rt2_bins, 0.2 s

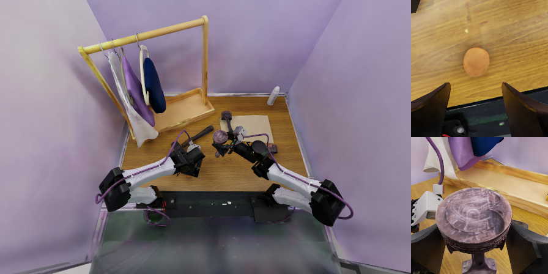R 250 -29 250, 57 82 6, 82 -58 0, 70. L 148 125 76, 35 -9 -93, -29 -96 -1, 69. Camera -143 40 976, 49 0 -87, -1 -100 0

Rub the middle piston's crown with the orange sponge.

0 128 128 128 128 128 128 165 129 128 127 128 128 128 46
